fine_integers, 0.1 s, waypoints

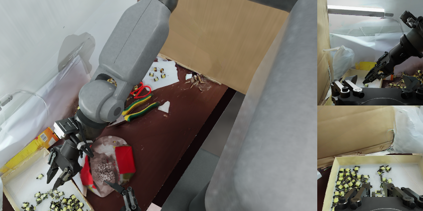R 440 211 110, 24 68 -70, 94 -33 1, 26. L 292 191 218, 94 -15 -31, -16 -99 -2, 89. Camera 122 195 842, 21 -40 -89, -89 -46 0
44041,21147,10956,-20706,-14733,-8833,2644,29246,19142,21803,24662,-2120,18007,8940

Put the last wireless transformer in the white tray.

done
